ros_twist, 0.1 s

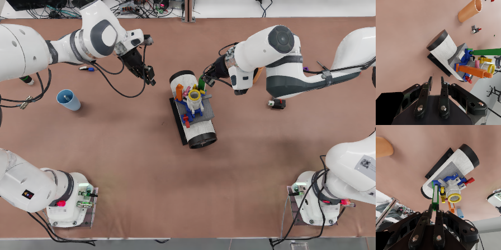R 381 -49 315, 26 47 -85, -88 48 0, 12. L 415 172 223, -23 -41 -88, -43 -77 47, 25. Camera -87 14 1038, 35 0 -94, -1 -100 0

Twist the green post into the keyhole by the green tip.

right_twist: {linear: {x: -0.001, y: -0.002, z: -0.012}, angular: {x: 0.00, y: 0.00, z: 0.00}}
right_gripper: {position: 0.000}
left_twist: {linear: {x: 0.000, y: 0.000, z: 0.000}, angular: {x: 0.00, y: 0.00, z: 0.00}}
left_gripper: {position: 0.025}
